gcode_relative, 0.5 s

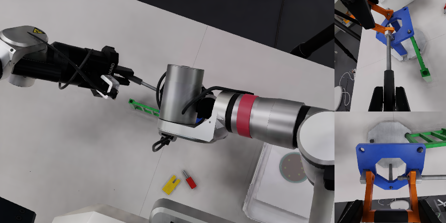R 358 30 160, 27 -3 -96, 14 99 0, 74. L 355 195 120, 22 -80 -55, -86 10 -50, 16. Camera 165 19 1067, 15 5 -99, 33 -94 0

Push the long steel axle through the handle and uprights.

T1 G91 G1 X0.0 Y0.0 Z0.0 A0.0 B0.0 C0.0 S34.0
T2 G91 G1 X-0.6 Y-8.1 Z0.2 A0.0 B0.0 C0.0 S0.0
